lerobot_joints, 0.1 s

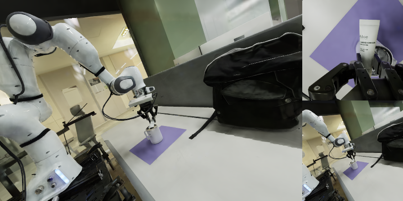R joints -19 19 12 -136 -5 154 -50, 498 -54 157, -1 2 -100, -72 69 2, 26. Camera 191 -698 419, 47 86 -19, 77 -51 -38
{"j1.pos": -19.3, "j2.pos": 19.2, "j3.pos": 12.1, "j4.pos": -136.2, "j5.pos": -5.3, "j6.pos": 154.3, "j7.pos": -50.3, "grip.pos": 30}

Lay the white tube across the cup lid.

{"j1.pos": -14.7, "j2.pos": 17.5, "j3.pos": 11.3, "j4.pos": -138.2, "j5.pos": -7.1, "j6.pos": 154.9, "j7.pos": -43.4, "grip.pos": 0}
